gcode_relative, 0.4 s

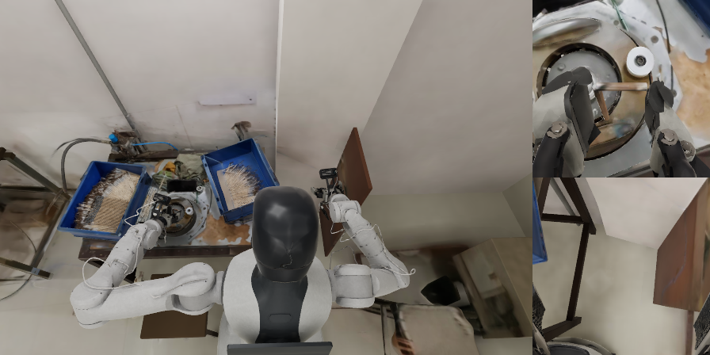R 459 -249 290, 79 10 -60, 12 -99 0, 120. L 400 450 181, 73 -25 -63, -29 -96 4, 37. Camera -163 40 1395, 52 -2 -85, -3 -100 1

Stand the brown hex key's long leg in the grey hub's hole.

T2 G91 G1 X12.2 Y12.7 Z-7.5 A0.0 B-2.5 C-12.7 S0.0
